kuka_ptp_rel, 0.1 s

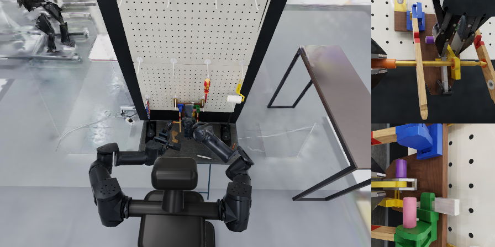R joints -46 -18 51 -87 -78 36 -62, 617 -48 286, 80 0 -60, 0 -100 0, 19. L joints -58 34 -100 -94 -6 47 35, 592 70 257, 95 -33 0, 1 2 -100, 14. Camera -149 -43 1369, 55 1 -83, 3 -100 1

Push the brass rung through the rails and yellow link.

R: GRIP(20.2)
L: PTP_REL {A1 0.45, A2 -0.35, A3 0.39, A4 -0.63, A5 0.25, A6 1.81, A7 0.18}
L: GRIP(0.0)
